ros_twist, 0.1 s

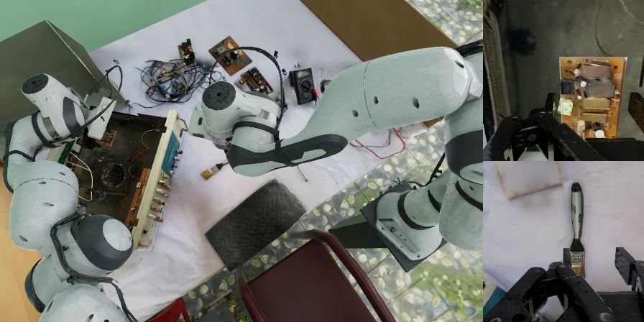R 456 10 131, 0 0 -100, -100 -6 0, 50. L 784 353 18, -1 -1 -100, -74 68 0, 75. Camera 177 127 972, 26 -16 -95, -53 -85 0

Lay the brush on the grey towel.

right_twist: {linear: {x: 0.004, y: 0.005, z: -0.095}, angular: {x: 0.00, y: 0.00, z: 0.00}}
right_gripper: {position: 0.050}
left_twist: {linear: {x: 0.000, y: 0.001, z: 0.094}, angular: {x: 0.00, y: 0.00, z: 0.00}}
left_gripper: {position: 0.075}
